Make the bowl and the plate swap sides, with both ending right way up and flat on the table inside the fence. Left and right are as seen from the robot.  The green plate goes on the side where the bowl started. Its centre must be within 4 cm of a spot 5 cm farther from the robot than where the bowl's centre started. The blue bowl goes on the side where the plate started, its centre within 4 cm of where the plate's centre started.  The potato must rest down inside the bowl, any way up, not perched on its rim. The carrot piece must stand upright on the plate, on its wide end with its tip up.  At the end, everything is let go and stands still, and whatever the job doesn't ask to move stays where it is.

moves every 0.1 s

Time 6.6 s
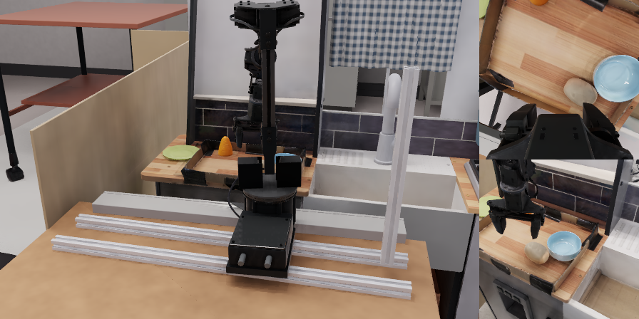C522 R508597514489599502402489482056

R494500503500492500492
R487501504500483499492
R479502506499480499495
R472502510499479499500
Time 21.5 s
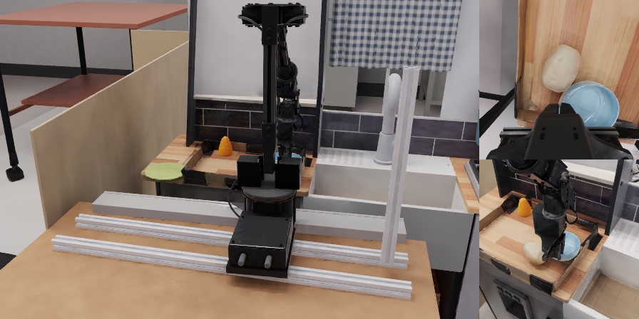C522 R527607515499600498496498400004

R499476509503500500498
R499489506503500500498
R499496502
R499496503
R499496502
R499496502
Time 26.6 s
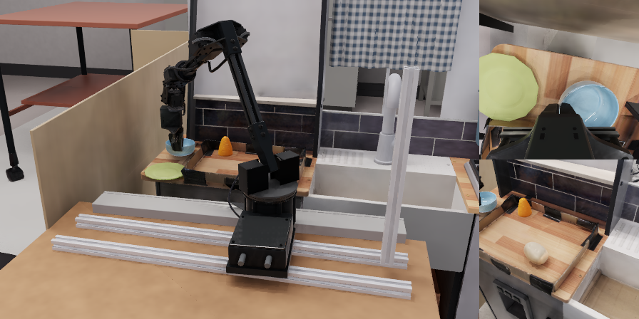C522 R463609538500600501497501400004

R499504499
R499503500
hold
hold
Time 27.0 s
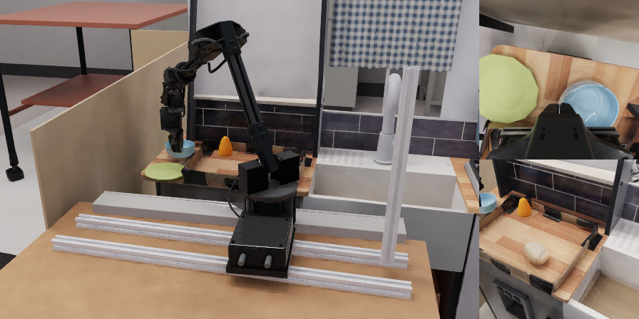C522 R463609538500600500497500400004

hold
hold
R500500500500500500520
R500500500500500500520
R500500500500500500514
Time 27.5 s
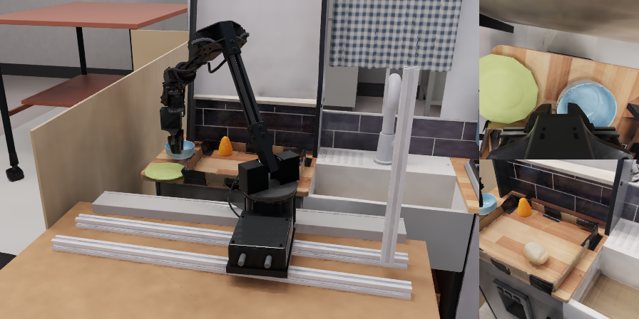C522 R463609538500600500497500400021

hold
hold
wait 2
R509489496500503500500
R518478492500505500500
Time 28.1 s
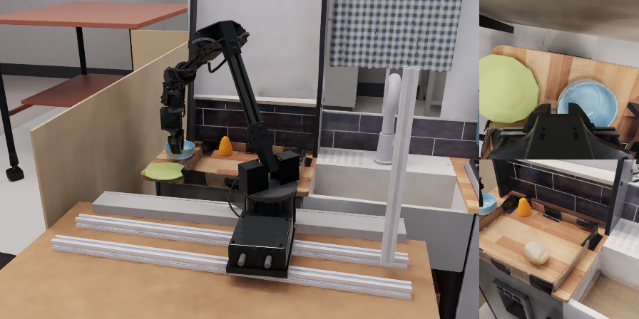C522 R463608537500600501496501400022

R527479489500506500500
R532482487501506500500
R538486486500507500500
R527491492501505500500
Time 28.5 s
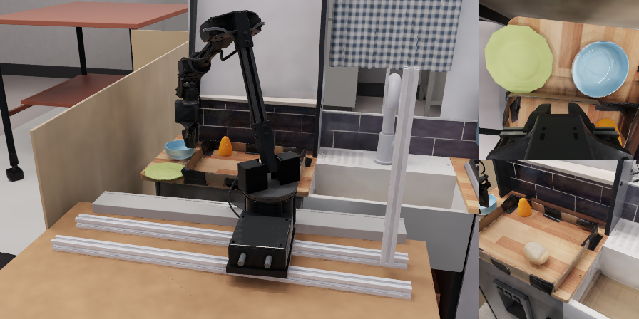C522 R474603532500600500488500401022

R526493492501505500535
R532496488500505500535
R538496485500506500522
R528496492501505500505
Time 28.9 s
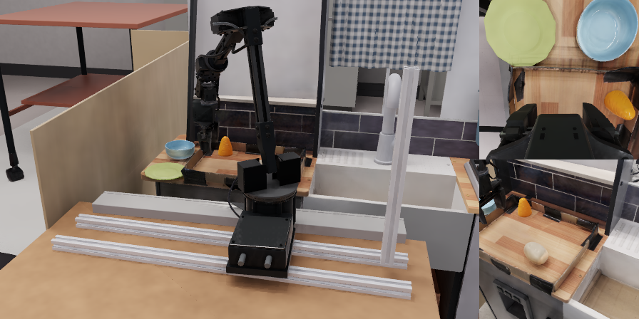C522 R485602528500600500481500402055

R527496491501505500500
R532498488500504500500
R538498484500506500500
R528498491501505500500
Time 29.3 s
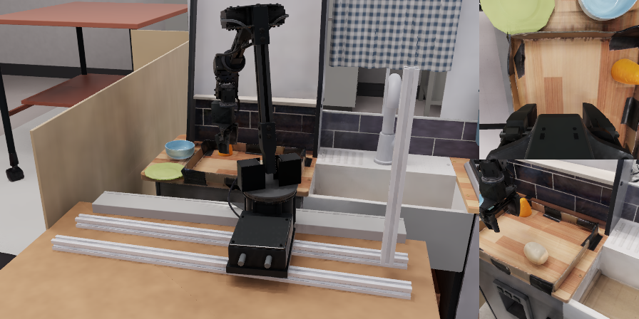C522 R496602524500600500475500403056

R527498490501505500500
R530499488501505500500
R532500487500506500500
R520499493500505500500
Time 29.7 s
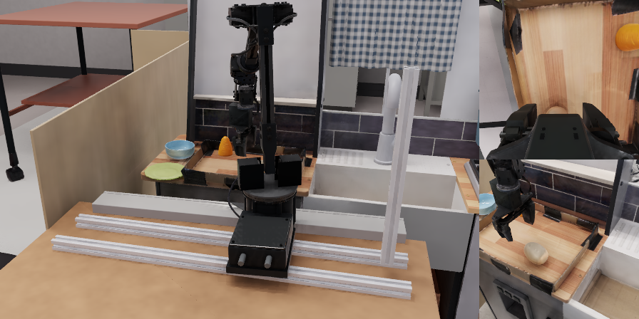C522 R505602520500600501469500405056

R516500494500505500500
R516501493500505500500
R517502492500506500500
R513500494500504500500
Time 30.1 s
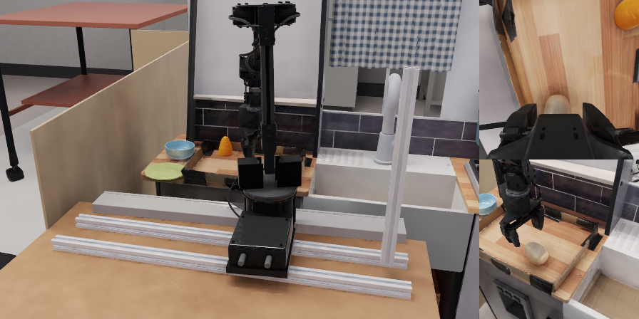C522 R510603518500600500463500407056

R510500495500504500500
R509502495500504500500
R509502496501504500500
R508502496500504499500
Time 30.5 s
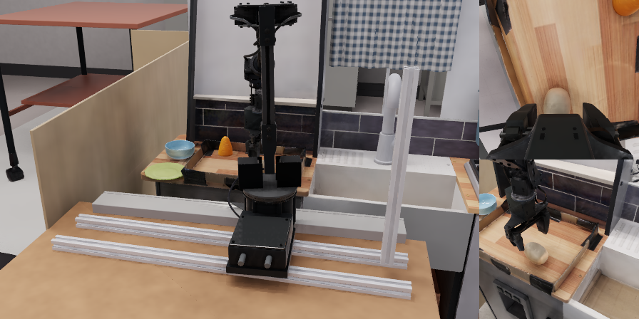C522 R513604517500600501459501409056

R507502496500506500500
R508504496500508500500
R507503496500506500500
R504501497
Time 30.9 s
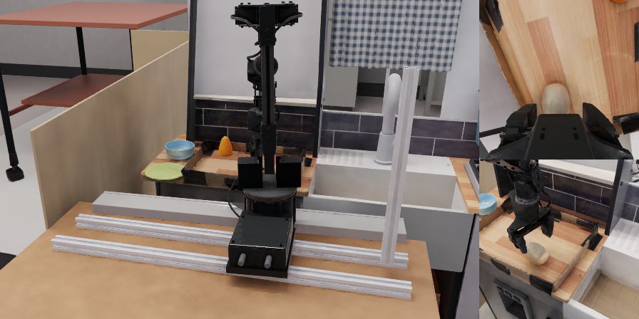C522 R515604517500600501453501412056

R502500498
R502500498
R502500498
R501500498
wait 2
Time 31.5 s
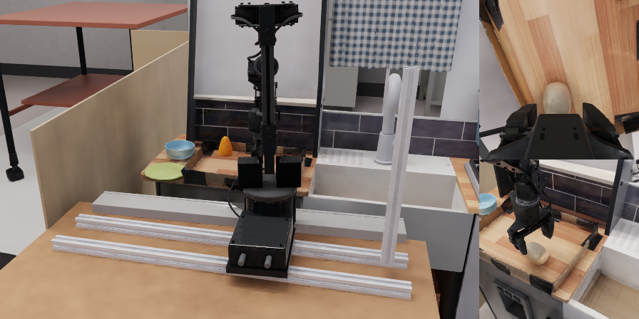C522 R515605516500600501453501412056

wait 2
R501506499
R502512498
R501516497
R500517497
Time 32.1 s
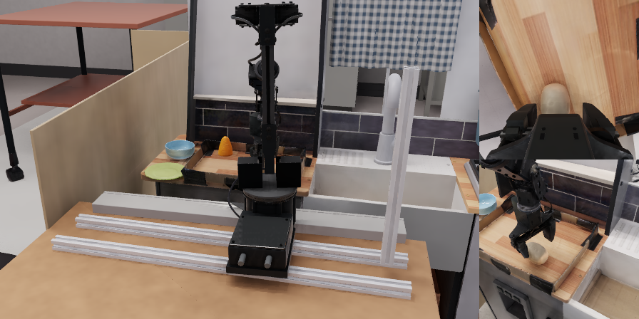C522 R515608516500600504452503412056

R499515498
R499513498
R499508498498499500469
R499504498498499500469
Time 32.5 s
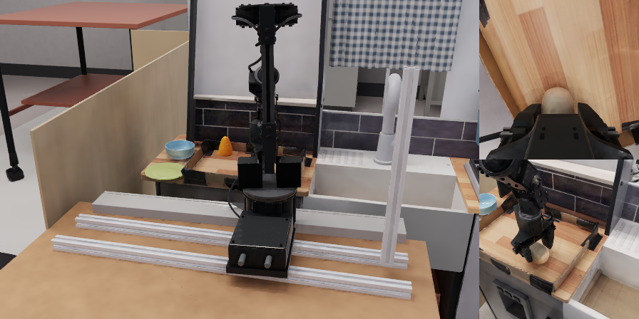C522 R516611516500600503451503413040

R499502499499499500481
R499502499499499500490
R499502499499499500490
R499502499499499500490
R498496500
R498492501
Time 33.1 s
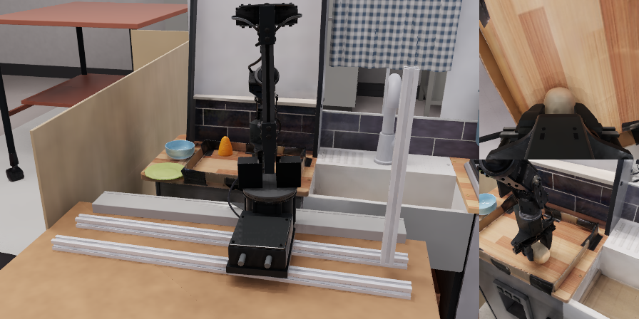C522 R516611516500600502451502413035

R497482504
R496475504
R496472508
R496473509
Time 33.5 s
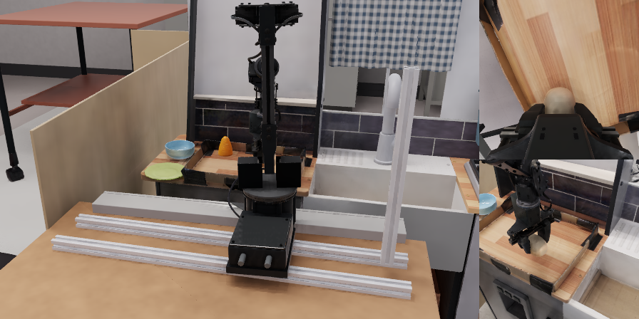C522 R515604516499600499450499413035

R497483506
R498491504
R499496502
R499497502
R499496502
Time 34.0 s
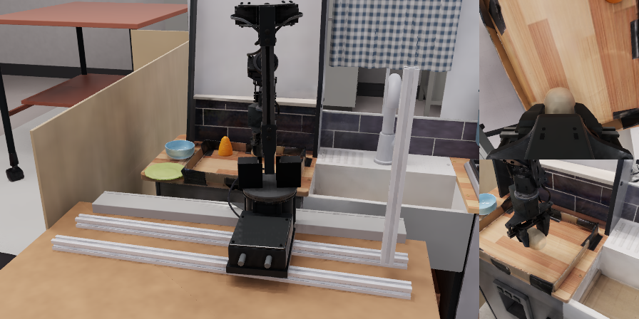C522 R514602516499600500450500413035

R499496502
R499497501
hold
hold
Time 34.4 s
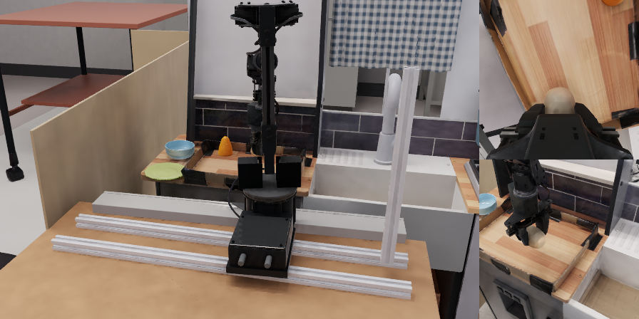C522 R514601517499600501450500413035

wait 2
R489499507
R477498513
R469499517
R465502517
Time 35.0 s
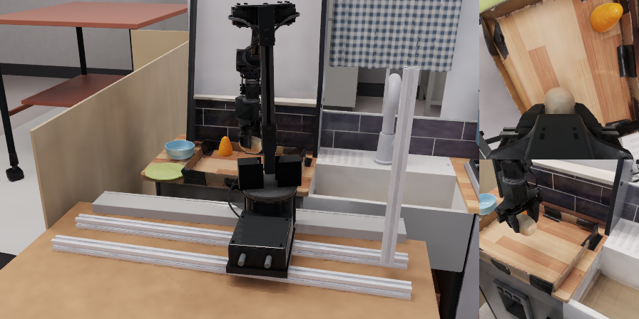C522 R506599522499600503449502414035

R468503516
R468504516
R467504517
R468504515
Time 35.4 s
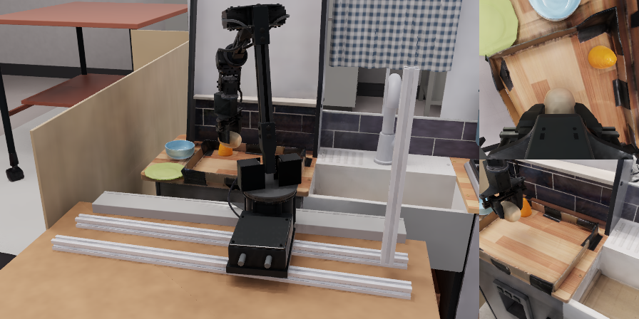C522 R494598529499600503449502414035

R467505515
R467505516
R468506515
R468507515
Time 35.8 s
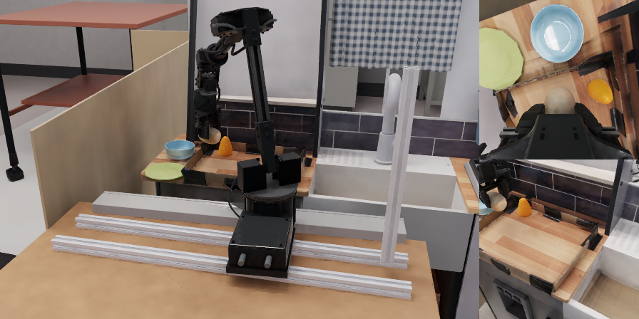C522 R481598536499600503450502414035

R467508516499500500490
R469507515
R472510514
R475511512
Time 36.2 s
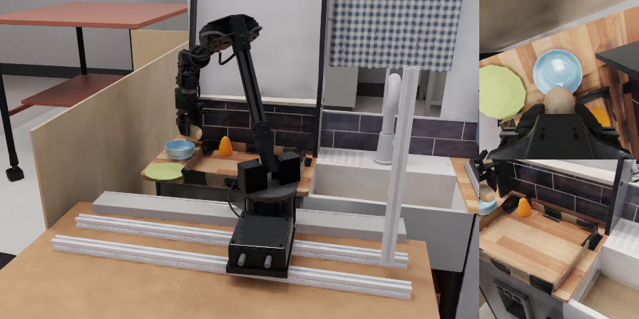C522 R470599543498600503449502414035

R480511510
R486514506
R490516504
R493516502
